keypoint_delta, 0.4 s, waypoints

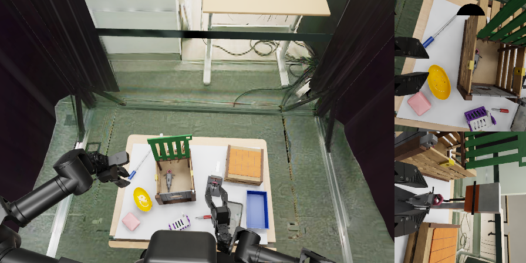R 78 1168 307, -13 41 90, 99 4 13, 44. L -319 1090 334, 25 97 6, 22 0 -98, 27. Camera 1292, 0 88 47, 100 0 0

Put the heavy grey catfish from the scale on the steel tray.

R505487466494500499503501501 L500500500499500505501500496
